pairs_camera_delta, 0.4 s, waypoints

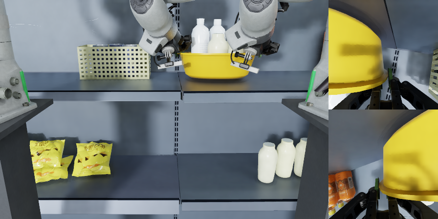R 316 -194 934, 31 19 93, -88 -33 35, 16. L 56 -212 1014, 33 21 92, -94 16 30, 16. Camera 565, 0 -96 -29

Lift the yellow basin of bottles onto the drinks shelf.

R: position x=+4 y=+7 z=+11 rotation rx=+0.2 ry=-0.3 rz=+1.3 grip=+17 | L: position x=+6 y=+0 z=+16 rotation rx=+0.8 ry=-0.1 rz=-0.1 grip=+17
